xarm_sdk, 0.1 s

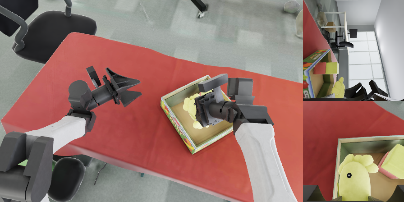R 495 -88 144, 43 51 -74, 70 -70 -8, 40. L 503 152 209, 74 -67 3, -3 1 100, 74. Camera 151 2 770, 49 14 -86, 28 -96 0
right.set_servo_cartesian([495.3, -88.2, 144.1, -173.8, -41.5, 40.9])
right.set_gripper_position(456)
left.set_servo_cartesian([503.0, 152.3, 209.3, 88.2, -0.6, 48.0])
left.set_gripper_position(850)

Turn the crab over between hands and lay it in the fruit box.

right.set_servo_cartesian([507.7, -101.6, 112.6, -184.5, -35.8, 50.0])
right.set_gripper_position(0)
left.set_servo_cartesian([504.5, 155.2, 195.3, 89.4, 0.4, 48.5])
left.set_gripper_position(849)
